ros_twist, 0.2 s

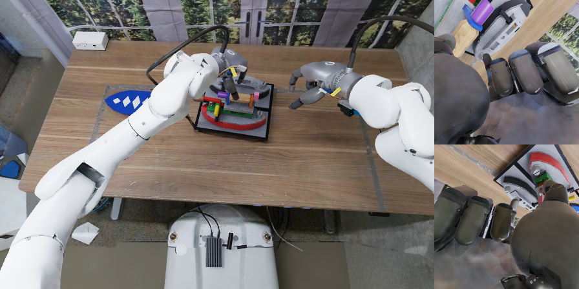R 535 -216 271, 1 15 -99, -98 19 2, 47, tips -72 -135 228, -71 -195 229, -31 -144 132, -12 -150 119, 3 -158 114. L 604 -56 225, 2 5 -100, 98 -19 1, 46, tips -72 137 223, -72 195 224, -29 146 128, -12 151 120, 5 160 111. Camera 121 -9 855, 42 1 -91, 0 -100 -2

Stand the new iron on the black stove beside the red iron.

right_twist: {linear: {x: 0.000, y: 0.000, z: 0.000}, angular: {x: 0.00, y: 0.00, z: 0.00}}
right_gripper: {position: 0.050}
right_thumb: {thumb_x: 0.000, thumb_y: 0.000, thumb_z: 0.000}
right_index: {index_x: 0.000, index_y: 0.000, index_z: 0.000}
right_middle: {middle_x: 0.000, middle_y: 0.000, middle_z: 0.000}
right_ring: {ring_x: 0.000, ring_y: 0.000, ring_z: 0.000}
right_little: {little_x: 0.000, little_y: 0.000, little_z: 0.000}
left_twist: {linear: {x: 0.006, y: 0.021, z: -0.070}, angular: {x: 0.00, y: 0.00, z: 0.00}}
left_gripper: {position: 0.044}
left_thumb: {thumb_x: 0.000, thumb_y: 0.000, thumb_z: 0.000}
left_index: {index_x: 0.003, index_y: -0.007, index_z: 0.000}
left_middle: {middle_x: 0.000, middle_y: 0.000, middle_z: 0.000}
left_ring: {ring_x: 0.000, ring_y: 0.000, ring_z: 0.000}
left_little: {little_x: 0.000, little_y: 0.000, little_z: 0.000}
